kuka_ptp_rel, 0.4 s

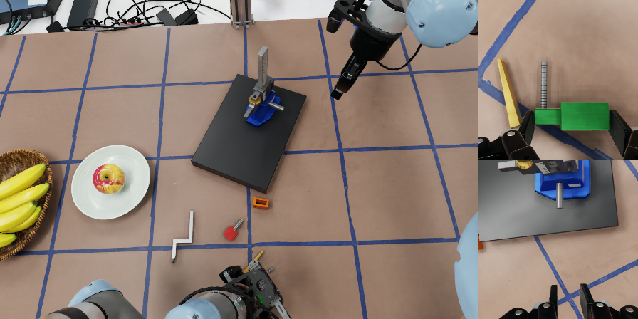R joints 86 -67 82 -96 -75 -65, 616 -216 182, -14 28 -95, 84 -47 -26, 26. L joints -130 -102 -148 1 83 16, 206 -23 15, 20 -33 -92, -85 -53 1, 73. Camera 171 -20 808, 41 4 -91, -2 -100 -5

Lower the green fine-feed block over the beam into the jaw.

R: GRIP(25.4)
L: PTP_REL {A1 0.14, A2 0.04, A3 0.03, A4 -0.22, A5 -0.17, A6 0.10}
L: GRIP(32.8)
